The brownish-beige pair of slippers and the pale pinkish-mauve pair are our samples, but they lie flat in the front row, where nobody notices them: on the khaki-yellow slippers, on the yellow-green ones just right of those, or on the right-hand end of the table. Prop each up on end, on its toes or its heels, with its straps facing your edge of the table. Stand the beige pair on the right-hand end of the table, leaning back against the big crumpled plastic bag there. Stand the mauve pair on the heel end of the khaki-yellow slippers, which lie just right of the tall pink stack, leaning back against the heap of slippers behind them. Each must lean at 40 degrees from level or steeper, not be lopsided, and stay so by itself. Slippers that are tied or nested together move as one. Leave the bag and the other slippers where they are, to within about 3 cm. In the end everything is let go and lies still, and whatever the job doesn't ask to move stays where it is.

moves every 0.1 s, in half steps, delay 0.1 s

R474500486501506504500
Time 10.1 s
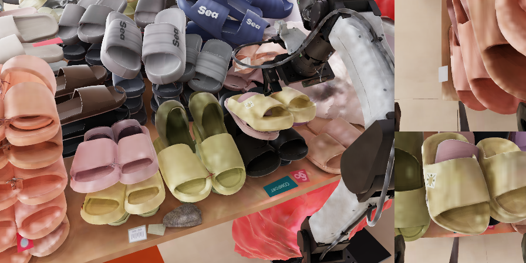C540 R552603409483588545594501534098 L385606346486589543593497537099

R447500470502510511500
R431496461503516515500
R431488459505524517500
R433490459505528517500
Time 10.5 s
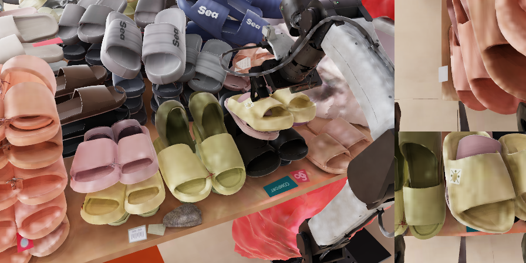C540 R542604405480587544594504535098 L385606346486589543593497537099

R436494464505532517500
R436496464505534517500
R438494466504534519500
R440492467504536519500
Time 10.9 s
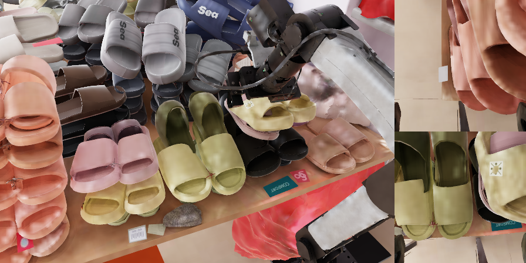C540 R529604397477585547595510529098 L385606346486589543593497537099

R440492467504536519500
R437492468506536520500
R438494475506536520500
R436496476504536519500
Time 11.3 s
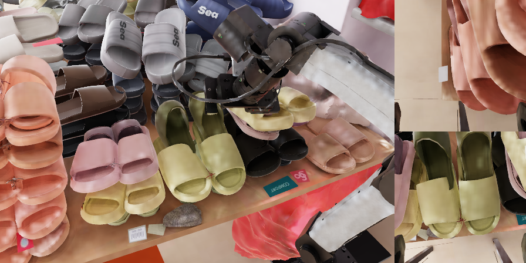C540 R517603389475583549596518520098 L385606346486589543593497537099

R434494476506536520500
R432488475508534522500
R430482475509534524500
R427476476511534527500
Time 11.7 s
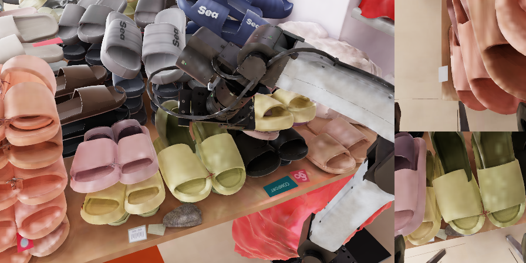C540 R506606382476582552597521510098 L385606346486589543593497537099

R427476476510532529500
R427482476510530529487
R426486474512528531487
R425488476512526529493
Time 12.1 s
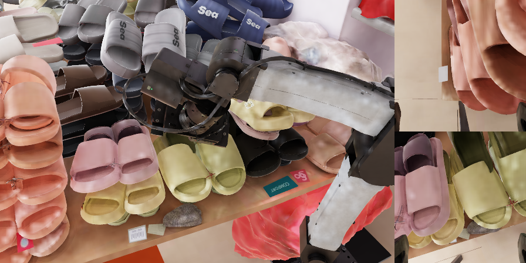C540 R494607376475579556596529501089 L385606346486589543593497537099

R425492476510524529486
R423494476512524531486
R425496476512522531493
R426500474512520531482
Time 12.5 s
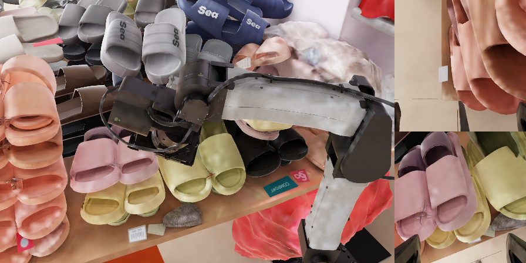C540 R482611371472575561592538495072 L385606346486589543593497537099

R425502476512518531482
R429504477512516529491
R452498486510514521500
R460498487508514518482
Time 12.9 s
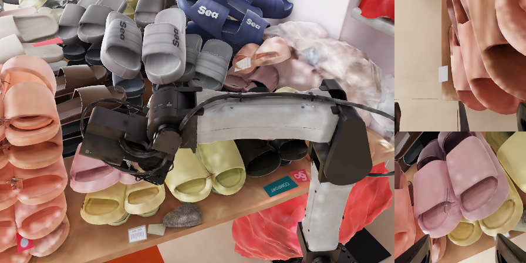C540 R470615366468569565587548492054 L385606346486589543593497537099

R461492490508512518482
R458490487508510520491
R462488488508508518500
R465486491508508518500
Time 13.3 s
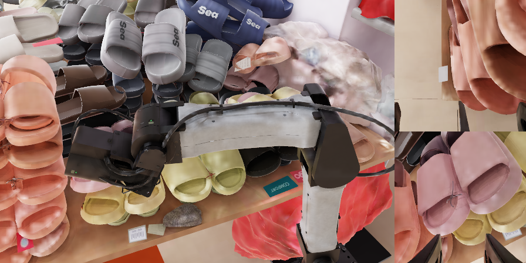C540 R465618364468566568585552489037 L385606346486589543593497537099

R469482491507506516500
R473482492507506516500
R473482492507506514500
R473484490505506513500
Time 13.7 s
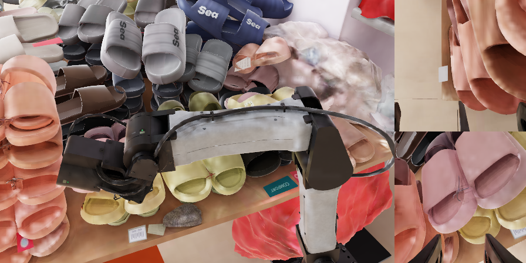C540 R462619363467564569583555489037 L385606346486589543593497537099

R473486492505504513500
R479484493506504511500
R484480497506504509500
R486482497504504509500
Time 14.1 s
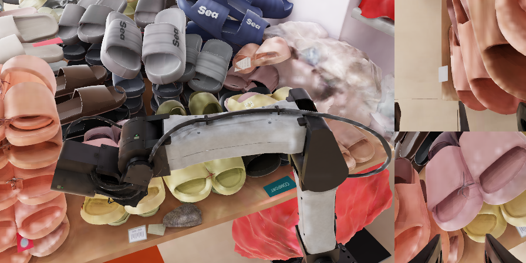C540 R460620362466563570581557488037 L385606346486589543593497537099

R488482498504502509500
R489480496504502509500
R491480496505502507500
R490482498505502507500
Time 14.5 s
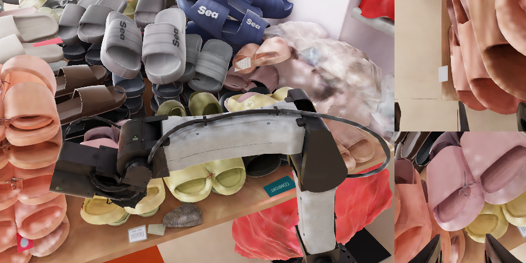C540 R460619362465562570580558488037 L385606346486589543593497537099

R496490499
hold
hold
hold
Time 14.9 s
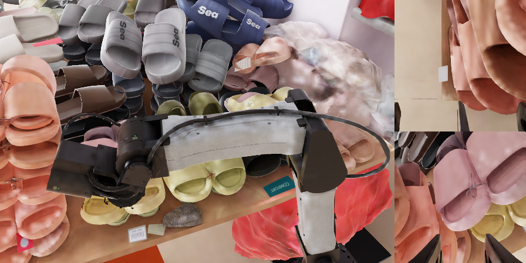C540 R459617361464560572579560489037 L385606346486589543593497537099

hold
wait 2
R492516500503506513500
R484532501507512524500
R491556502511516527500
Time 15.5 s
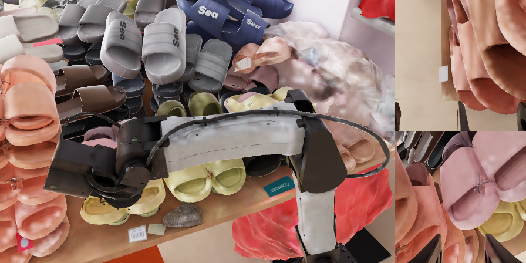C540 R456617361461556573574567488037 L385606346486589543593497537099

R497562505513520527500
R500560508515520526500
R500558508517520524500
R502564509519520518500
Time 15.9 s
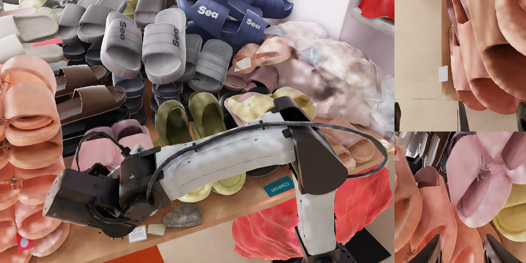C540 R451624360456544579556582486037 L385606346486589543593497537099

R502568509519518516500
R503562513519518516500
R506558518518518514500
R509546526514518513500
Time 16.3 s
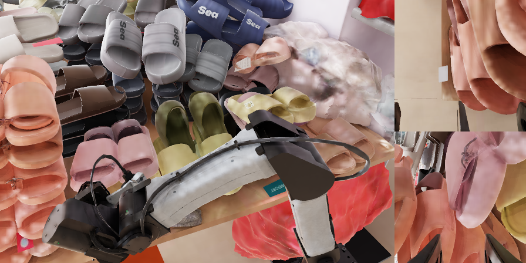C540 R448632361457530585539591488037 L385606346486589543593497537099

R511538533510516512500
R512530541504516511500
R513528546503514507500
R512528552502514502500
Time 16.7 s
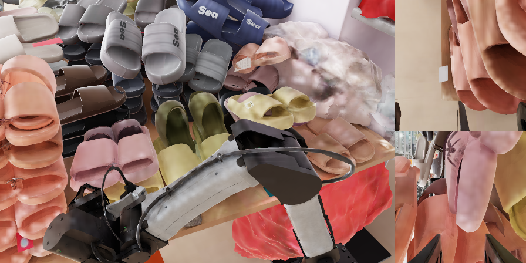C540 R446635363459521589525596489037 L385606346486589543593497537099

R512528550502512498500
R511528545501510496494
R510526541502508492494
R510524541502508492500
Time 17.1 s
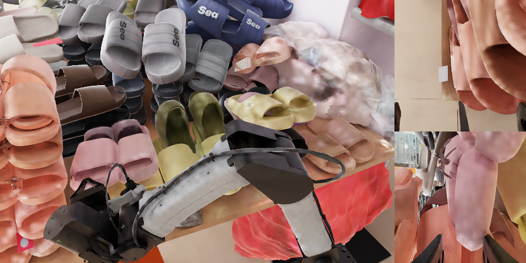C540 R445635367462519591519597488032 L385606346486589543593497537099

R511522545502510492500
R510520549502510492500
R510516549504510493500
R509512545503508495500
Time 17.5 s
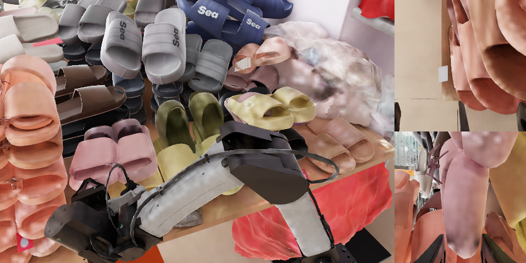C540 R445637370464518592518598487031 L385606346486589543593497537099

R508508530502506492500
R511508525502504490500
R511506525502504492469
R508504520501504494469
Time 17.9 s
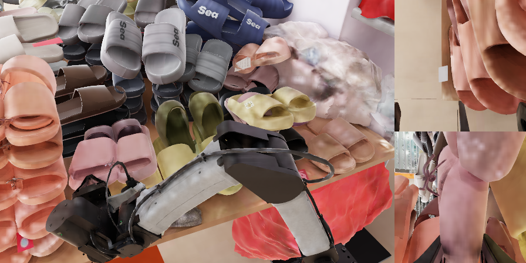C540 R445638372466518592518598488024 L385606346486589543593497537099

R508506518501504494483
R508504518501504494486
R509504516501504494486
R507504516501504494486
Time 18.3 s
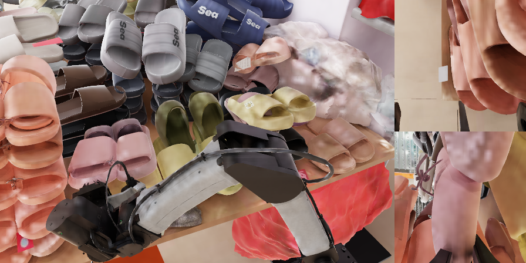C540 R445638373466518592519597488015 L385606346486589543593497537099

R508504512
R506502509
R505500507
R505500505
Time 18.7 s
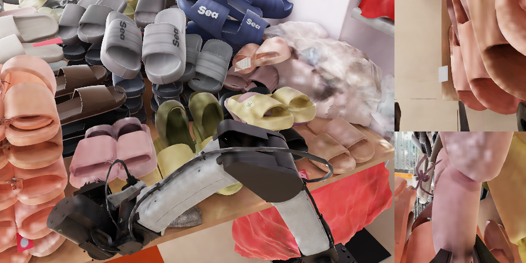C540 R445639374466519592520597487015 L385606346486589543593497537099

R503498505
R503498505
R504498503
hold
